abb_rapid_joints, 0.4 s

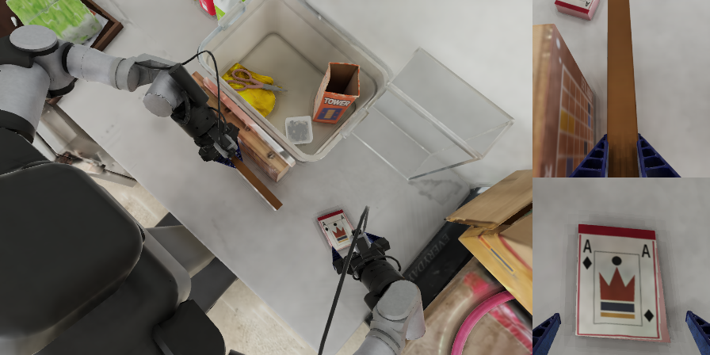R joints -30 -70 41 -60 61 -60 -4, 369 -400 72, 21 52 -83, 93 -37 0, 103. L joints -48 57 -55 -111 89 47 134, 307 0 172, -3 -72 -69, -100 6 -3, 24. Camera 249 -168 1019, 10 9 -99, 68 -74 0
T_ROB_R: MoveAbsJ [-30.5,-70.3,41.1,-60.2,61.1,-59.8,-4.5], vmax, fine, tool0;
T_ROB_R: g_MoveTo 103.3;
T_ROB_L: MoveAbsJ [-47.6,56.9,-54.9,-111.4,89.0,47.4,133.6], vmax, fine, tool0;
T_ROB_L: g_MoveTo 23.8;

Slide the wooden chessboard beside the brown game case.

T_ROB_R: g_MoveTo 103.4;
T_ROB_L: MoveAbsJ [-42.6,62.3,-49.7,-110.6,95.9,48.3,142.7], vmax, fine, tool0;
T_ROB_L: g_MoveTo 0.0;
